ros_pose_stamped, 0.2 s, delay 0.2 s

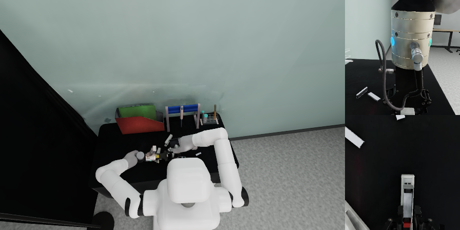R 381 -22 49, 1 -14 -99, -100 -7 0, 17. L 377 41 89, 6 -98 -18, -100 -7 1, 32. Camera -119 52 1247, 62 -3 -79, -7 -100 -2
right_pose: {position: {x: 0.3808, y: -0.0222, z: 0.0487}, orientation: {x: 0.731, y: -0.679, z: 0.050, w: 0.049}}
right_gripper: {position: 0.0172}
left_pose: {position: {x: 0.3768, y: 0.0406, z: 0.0887}, orientation: {x: 0.561, y: -0.523, z: 0.467, w: 0.440}}
left_gripper: {position: 0.0317}

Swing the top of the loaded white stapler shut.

right_pose: {position: {x: 0.3817, y: -0.0174, z: 0.0795}, orientation: {x: 0.731, y: -0.679, z: 0.051, w: 0.047}}
right_gripper: {position: 0.0176}
left_pose: {position: {x: 0.3767, y: 0.0406, z: 0.0887}, orientation: {x: 0.561, y: -0.523, z: 0.467, w: 0.440}}
left_gripper: {position: 0.0318}
